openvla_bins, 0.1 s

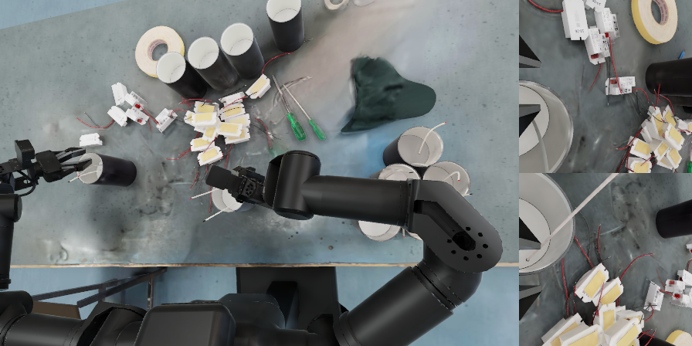R -71 19 784, -43 -15 89, 36 -93 2, 36. L -578 -53 901, 66 -33 68, 61 77 -21, 36. Camera 909, -21 -10 -97

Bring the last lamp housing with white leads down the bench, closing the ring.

127 128 128 128 128 128 86 128 128 129 128 128 128 87
